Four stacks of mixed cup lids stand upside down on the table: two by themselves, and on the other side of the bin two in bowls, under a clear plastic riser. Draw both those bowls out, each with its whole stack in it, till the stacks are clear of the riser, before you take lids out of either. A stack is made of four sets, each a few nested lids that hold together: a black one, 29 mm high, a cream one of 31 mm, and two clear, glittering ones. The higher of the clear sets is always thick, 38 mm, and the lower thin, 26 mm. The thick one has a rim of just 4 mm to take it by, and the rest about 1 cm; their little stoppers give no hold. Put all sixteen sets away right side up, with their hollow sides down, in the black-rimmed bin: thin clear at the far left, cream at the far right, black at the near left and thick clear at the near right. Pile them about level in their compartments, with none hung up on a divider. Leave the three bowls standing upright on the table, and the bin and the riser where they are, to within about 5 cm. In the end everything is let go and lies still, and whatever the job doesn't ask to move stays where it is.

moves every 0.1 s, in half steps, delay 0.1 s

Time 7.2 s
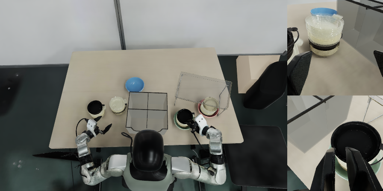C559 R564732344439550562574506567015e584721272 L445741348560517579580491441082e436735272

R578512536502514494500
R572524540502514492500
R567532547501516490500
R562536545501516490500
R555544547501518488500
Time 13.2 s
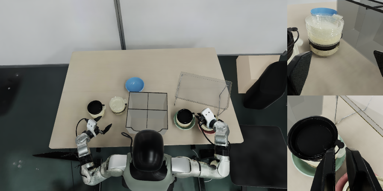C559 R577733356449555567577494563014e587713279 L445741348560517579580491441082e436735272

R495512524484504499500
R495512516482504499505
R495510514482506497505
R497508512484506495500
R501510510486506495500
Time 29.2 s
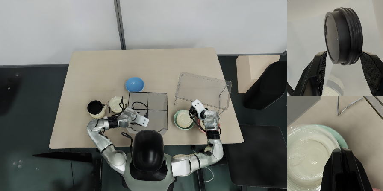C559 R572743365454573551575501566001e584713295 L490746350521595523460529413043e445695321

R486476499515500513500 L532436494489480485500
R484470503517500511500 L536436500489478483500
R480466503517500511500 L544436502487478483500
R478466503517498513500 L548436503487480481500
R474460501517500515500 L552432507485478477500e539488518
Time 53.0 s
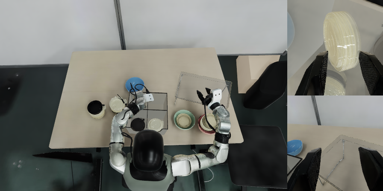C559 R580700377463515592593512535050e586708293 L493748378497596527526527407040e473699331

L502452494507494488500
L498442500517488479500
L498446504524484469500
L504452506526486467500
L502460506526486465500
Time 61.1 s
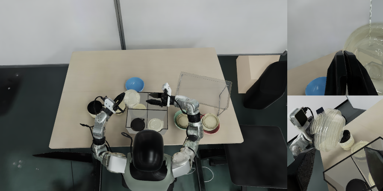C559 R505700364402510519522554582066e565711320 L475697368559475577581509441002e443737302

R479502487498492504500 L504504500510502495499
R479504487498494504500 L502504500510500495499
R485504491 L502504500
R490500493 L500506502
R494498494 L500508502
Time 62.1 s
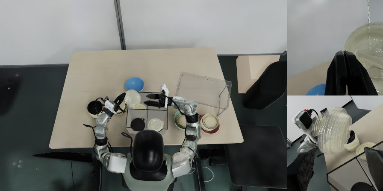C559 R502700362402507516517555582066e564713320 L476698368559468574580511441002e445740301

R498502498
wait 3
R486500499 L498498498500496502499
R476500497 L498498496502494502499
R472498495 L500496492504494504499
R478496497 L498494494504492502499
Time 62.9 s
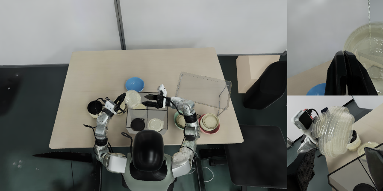C559 R499701362401508515517556581066e562714321 L476698367558468575581512442002e445740300

R480494497 L496494496504494502499
R482492497 L496494496504494502499
R484494497 L496496496504494502499
R486494499502500500492 L498494496
R484496501502500500492 L498494498
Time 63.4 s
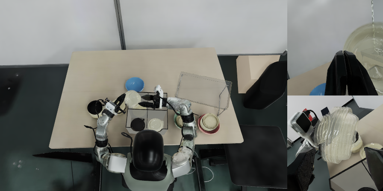C559 R495701361401508515517556581064e560715322 L476698366556467576583514446002e445741299

R488496501502500500460 L498496500
R494496502500500502460
R500496502500502500460 L498496498
R500496502500502500460
R500496502500500500460
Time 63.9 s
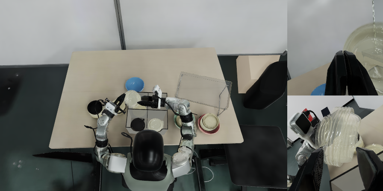C559 R494701361401508515517555581043e559715322 L476697366555467577583515447002e446741299

R500496502502500500460
hold
hold
hold
hold
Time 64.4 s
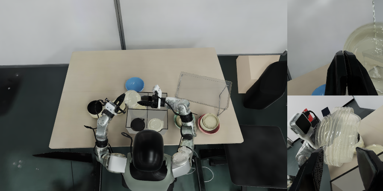C559 R493701361401507515516555582042e559714322 L476697366555467577583515447002e445741299

L500500500500500500517
R500500500 L500500498500500500517
L489494485500500500512
L478490471
R502502498509494489490 L473496473490498503500
R504504498519490477490 L471504483482496505500
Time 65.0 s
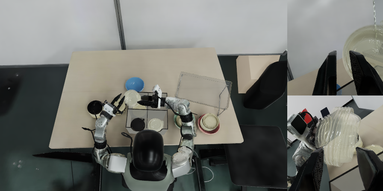C559 R493700361401508515517554582042e559713323 L473696363554467577584516448018e444740297

R508512502526488467490 L466518496476492507500
R512520503526488465490 L458528502474492505500
R514522501526488465490 L450536509474492505500
R516520501526488465490 L446540511472492505500
R520520497526488465490 L443544515472490505500
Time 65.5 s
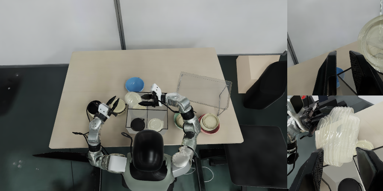C559 R495700360404527508517533593042e561704323 L465700363551483584586513450018e438736294

R524520495526486465490 L441544515472490505500
R528520493528486464490 L437546517474490505500
R530520492528486466490 L433546518474490507500
R532520490528486466490 L431546520474490507500
R531520488528484466490 L431546520474488507500
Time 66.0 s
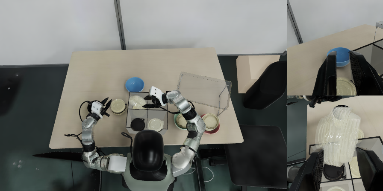C559 R500703358413549505511509599042e564697322 L453709366547501589588508454018e434732291

R535520488528484466490 L433548520474488507500
R537520488528486466490 L435550517474488507500
R539520486530486466490 L435548517474490509500
R539520484530484466490 L435546517474490509500
R541522484528482468490 L435544517474490509500
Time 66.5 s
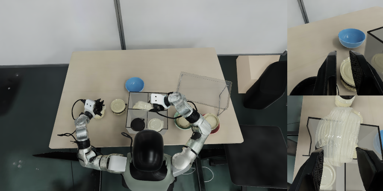C559 R507706354427568507497487599042e568692318 L440718370540520589591505459018e431726292

R541524486528482468490 L435544515474488507500
R541526486528482468490 L437544513474488507500
R539528486528482468490 L439544511474488507500
R537530486526482469490 L441542511474488509500
R537530488526482469490 L440542509474488509500
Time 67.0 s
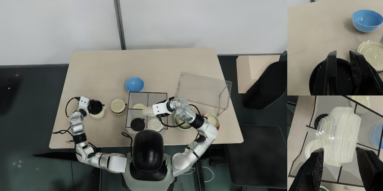C559 R515711348443581512476469592042e574690312 L428726374532538587593503464018e429719296

R536532490526482469490 L444540507472488509500
R532532492526484471490 L448538503472488509500
R520524497519488479490 L462530498480490507500
R516524501517490481490 L466528496480490507500
R514524503515490481490 L472520497482492507500
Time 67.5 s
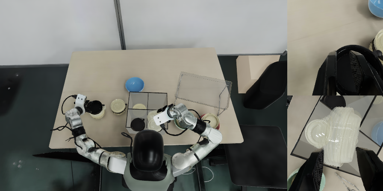C559 R520716345458589520456461581042e577690308 L420733376525553581595502469018e430714303

R516524503515492481490e505492488 L472516499484492507500
R512516505511496487490e503490490 L476516495486494505500
R510514507509496489490 L482512495488494505500
R508518506509496489490 L488512497488494505500
R508518508511494487490 L490512497488494505500
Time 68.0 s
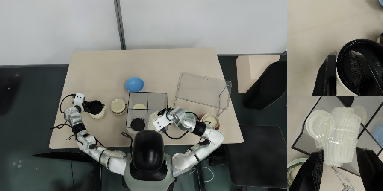C559 R522720344467591525445460573042e578689306 L416735376520560577596503472018e432711307

R508518508511494487490 L490512497488494503500
R507514510511496489490 L492510496488494503500
R504508508508498494490 L494508496492496502500
R504504508 L494506496494498502500
R503502510 L496504496
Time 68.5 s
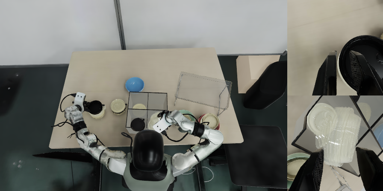C559 R523723343473592529438460567042e578689306 L415736376517565574597504475018e433710309

R503500510 L496502498
R503500510
R504500508
R502502504
hold
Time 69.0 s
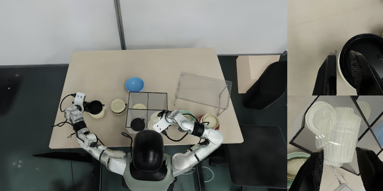C559 R523723344473591530438459567042e578689307 L415737376516566573597504475018e433710309

hold
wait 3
R496528502
R490558507500498500490 L500500500
R492556502
R492558504 L498524500
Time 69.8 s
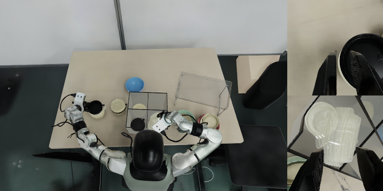C559 R522729345472591530439459568042e577691308 L415737376516566573597504475018e433710309

R492564506502496500490 L494546500
R492554504 L494542502
R494536504 L496528502
R496522504 L498524502
R496516502 L502518502502500498483
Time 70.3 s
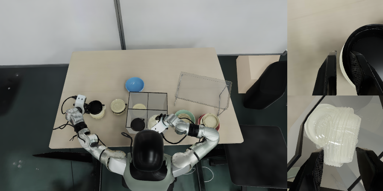C559 R521740346472591530438459567042e577696310 L414743376517567573597503475018e434712310

R498506502 L502512502502500498483
R496504500500500498514 L502512498500498498494
R496502500500500498505 L502512498
R498500500498500498510 L502506498
R498496502 L502504498
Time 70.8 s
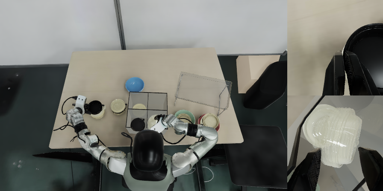C559 R520741347472591530438459567049e576697311 L414744376516565574597505474005e434713309

R504482494 L502486496
R509470487 L502470496
R502452492492508508500 L512458497506504496496
R488446497483518519500 L522456499516508493496
R474440509475526527500 L540454498523510489496
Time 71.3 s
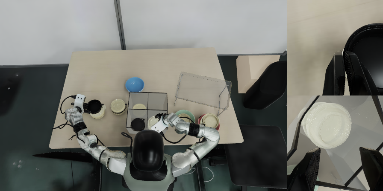C559 R521736347471591530441458569052e576695310 L414740376516565574597504475005e433712308

R469440516474528531500 L552444501529512486497
R467442518474526531500e477502525 L564436503531512486496
R469444520474526531500e477502525 L566432505531512486497
R469442520474524531500 L568434500531510486496
R473444517472524532500 L570438498529510486497
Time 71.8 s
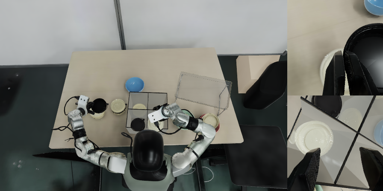C559 R515724352457588521465463586052e572694315 L425732374527551582594502467005e429716300

R471446516472522534500 L572440496529510486497
R473448513472522534500 L570438496529510486497
R475450511472520534500 L568444492527510487497
R474450509472518536500 L566446491527510489497
R476454507472516536500 L566450491527510489497
